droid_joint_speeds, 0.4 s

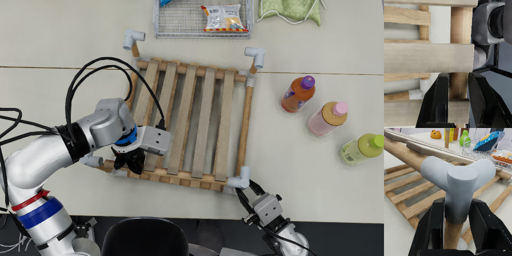R joints 44 -42 -13 -35 35 -12 34, 172 -165 124, 79 57 -21, 60 -80 6, 21. L joints -121 52 -103 -4 -64 47 -75, 202 61 156, -44 -19 -88, -90 11 43, 18. Camera 75 -54 947, 26 0 -96, 1 -100 0

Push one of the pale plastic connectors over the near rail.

[0.00, 0.03, 0.00, 0.03, -0.02, -0.04, 0.01, 0.86, 0.00, 0.01, 0.00, -0.02, -0.01, 0.01, 0.02, 0.56]
